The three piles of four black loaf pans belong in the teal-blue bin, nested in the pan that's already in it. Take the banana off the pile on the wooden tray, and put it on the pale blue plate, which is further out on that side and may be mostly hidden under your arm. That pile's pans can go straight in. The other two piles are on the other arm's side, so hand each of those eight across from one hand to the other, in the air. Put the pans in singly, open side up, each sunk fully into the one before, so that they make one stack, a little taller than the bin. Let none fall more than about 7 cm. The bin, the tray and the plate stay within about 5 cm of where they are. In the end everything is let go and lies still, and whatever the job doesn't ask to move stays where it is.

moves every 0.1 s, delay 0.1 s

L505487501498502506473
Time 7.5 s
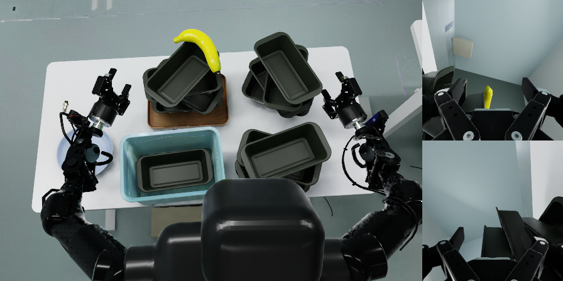C571 R593756391464509593525405519089e616716282 L428750393535500594473404510089e405719277

L511474502495504511473
L516458504494505517482
L520453505493506520500
L534458505494508521500
L545468505495509522500
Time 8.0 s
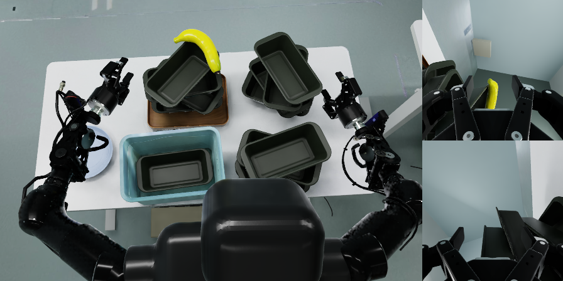C571 R593756391464509593525405519089e616716282 L436737394540521589500403523063e400707278

L559483504495509521500
L565489505496509519500
L571497504495510517500
L570499506496509516500
L570502507496508514500
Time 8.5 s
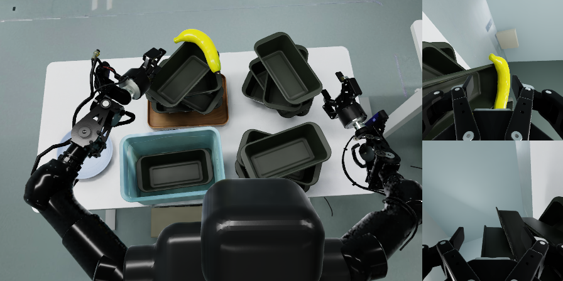C571 R593756391464509593525405519089e616716282 L463733396539546580537413531063e408698290

L570505507495508513500
L559504506496507510500
L549503505497505507500
L526502503499502504500e523489511
L512500500e508491504
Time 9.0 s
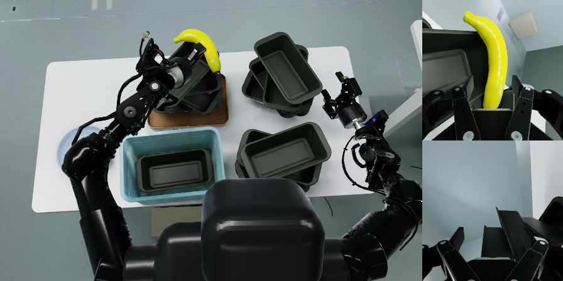C571 R593756391464509593525405519089e616716282 L490737399538559572556424533063e427694304

L501497501
L500498501
hold
hold
hold
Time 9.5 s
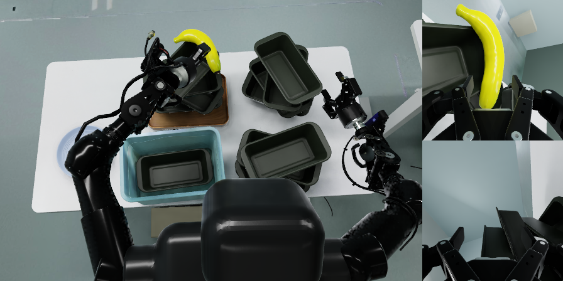C571 R593756391464509593525405519089e616716282 L490736399537558572556424533063e429692304

hold
hold
hold
R499487498496498497460 L505507510500502500500
R499474496492497493460 L510516521500504500500
R501451492488495488461 L514521524
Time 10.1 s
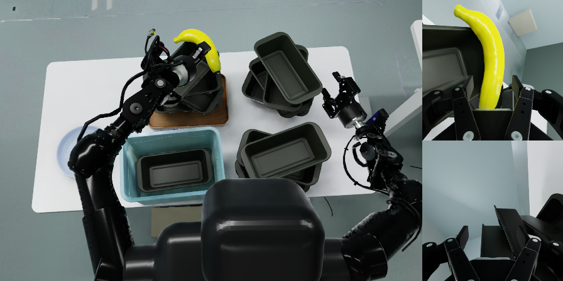C571 R592754390463515592522405524068e619712280 L491737402539558572557424531063e432693305

R500439489483493485481 L517521522
R496441484482493484492 L515516514499501500491
R490451480483493484500 L511509507500501500491
R477472470481493485500 L506504503500500500464
R470484464480494486500 L503502501500500500469
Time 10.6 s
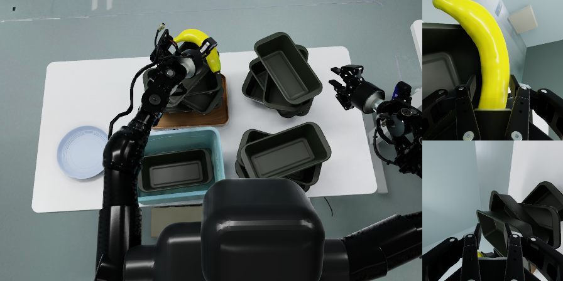C571 R587734381462554575493418556039e627687274 L496744411540558571557424531050e447697308

R465497455479494489500 L501501500500500500480
R466500453480494492500 L500503499499500500487
R474503456483495494500 L499490499499500500487
R481497458485496494500e483442500 L499477498499500501487
R481494453485497495500e480441496 L486470495
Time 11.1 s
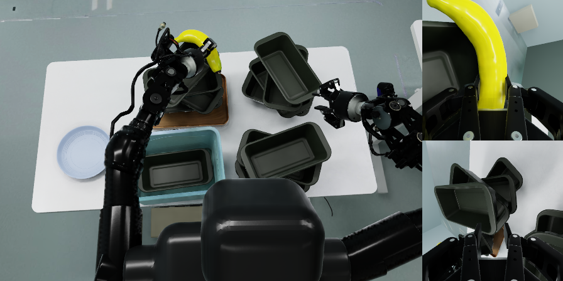C571 R573736361466581548476443579039e624673275 L496743410540559570557424532037e446695308

R481495449485497495500e475442494 L473471491500498500490
R481496440483496495500e468439491 L451479485499495501490e447477489
R480497434481496496500e462441491 L440483480499495502490e443475482
R481498434481496496500e457447491 L431488479499494503490
R482500437483495496500 L431491478499494502490
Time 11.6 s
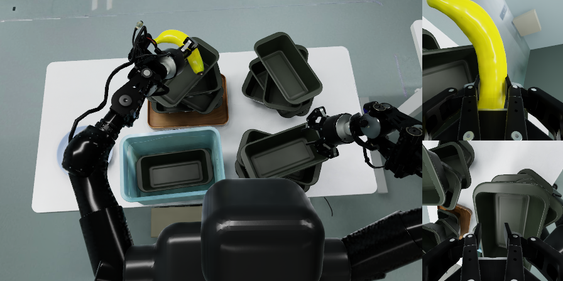C571 R563738332468593517470473591039e612648273 L479733402536561570557426535037e426686303

R486502448485495496500 L433499475499493501490
R490503457487496497500e459474500 L432505474499492501490
R497503478494498497500 L433510473500492501490e462489464
R501501493 L434513474501492501490e467490463
L436515474501492502490
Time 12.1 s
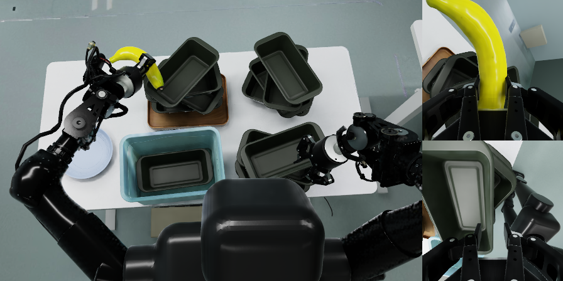C571 R558739312471596496464493593039e595635272 L445735388526563574554428543037e404682286

Re485493501 L438518473501491501490
Re481492502 L440526470501491500490
L442529469501492500490
L445535466500493500490
L448536465500493500490
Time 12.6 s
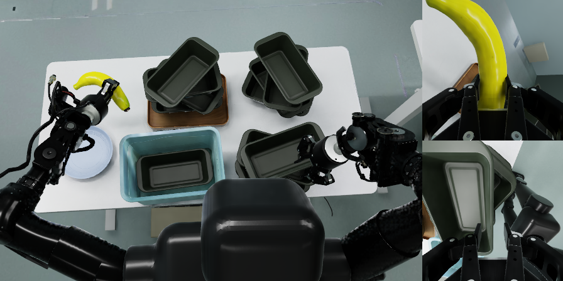C571 R558739312472596497464493593039e590633272 L418746374516560578548426547037e393682269

Re481494503 L453540463500494500490
Re477493503 L455542463500494499490
L458546462500495499490
L459547462500495499490
L464548463499496499490
